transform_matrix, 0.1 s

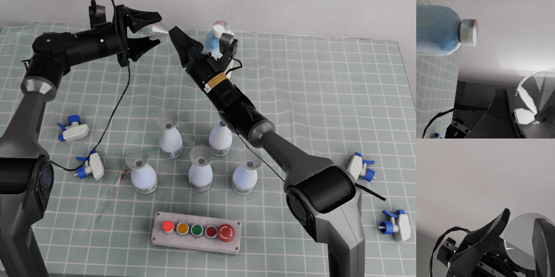R 527 64 274, 72 63 28, 37 0 -93, 8. L 537 111 278, 51 -84 -18, 13 -13 98, 54. Camera -2 3 861, 44 -2 -90, 2 -100 3
right matrix: 0.588 0.366 0.721 0.527 -0.774 -0.003 0.633 0.064 0.234 -0.930 0.282 0.274; gripper: 0.008
left matrix: 0.850 0.126 0.511 0.537 0.525 -0.130 -0.841 0.111 -0.040 0.983 -0.176 0.278; gripper: 0.054

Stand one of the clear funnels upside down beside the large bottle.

right matrix: 0.589 0.365 0.721 0.526 -0.775 0.002 0.632 0.064 0.229 -0.931 0.284 0.274; gripper: 0.001
left matrix: 0.850 0.125 0.511 0.537 0.525 -0.131 -0.841 0.111 -0.038 0.983 -0.177 0.278; gripper: 0.068
